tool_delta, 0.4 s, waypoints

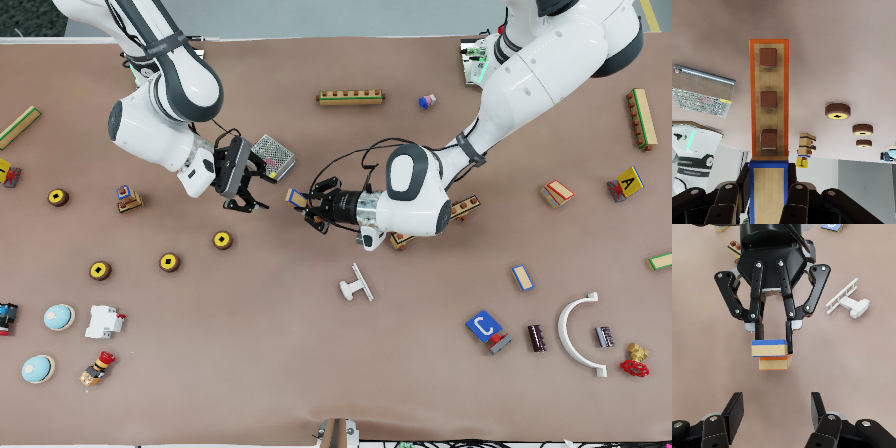R -175 854 395, 63 77 -5, -27 16 -95, 60. L -98 883 385, -84 47 29, -28 10 -96, 31. Camera 1038, -2 94 35, 100 2 0

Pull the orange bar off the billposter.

R507501510499502499499 L489506500501493494469
